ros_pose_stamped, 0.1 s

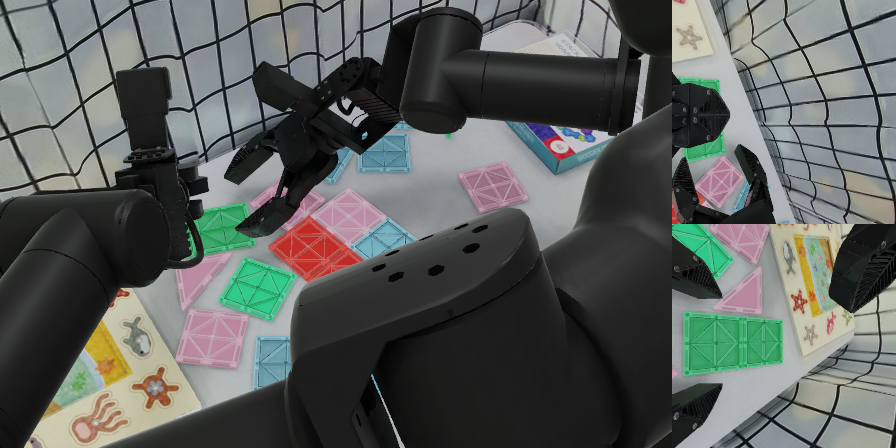R 562 90 45, 26 70 -67, 94 -35 0, 88. L 544 169 161, 70 -33 -64, -43 -90 0, 0. Camera -108 381 872, 53 -36 -77, -56 -83 0
right_pose: {position: {x: 0.5618, y: 0.0896, z: 0.0448}, orientation: {x: -0.750, y: -0.523, z: -0.334, w: 0.231}}
right_gripper: {position: 0.0878}
left_pose: {position: {x: 0.5435, y: 0.1685, z: 0.1609}, orientation: {x: 0.883, y: -0.198, z: 0.416, w: 0.094}}
left_gripper: {position: 0.0000}

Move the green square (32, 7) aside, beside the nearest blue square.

right_pose: {position: {x: 0.5611, y: 0.0908, z: 0.0288}, orientation: {x: -0.750, y: -0.524, z: -0.332, w: 0.230}}
left_pose: {position: {x: 0.5435, y: 0.1685, z: 0.1609}, orientation: {x: 0.882, y: -0.198, z: 0.416, w: 0.095}}
